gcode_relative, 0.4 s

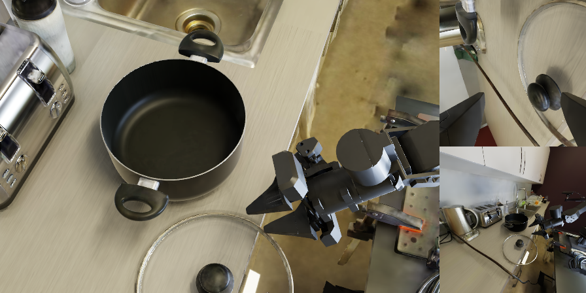R 376 243 114, 76 47 -45, -49 -5 -87, 57. Camera 334 542 830, 17 -47 -86, -94 -34 0

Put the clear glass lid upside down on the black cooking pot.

G91 G1 X-34.5 Y7.4 Z-28.9 A-2.5 B-7.7 C5.4 S57.9
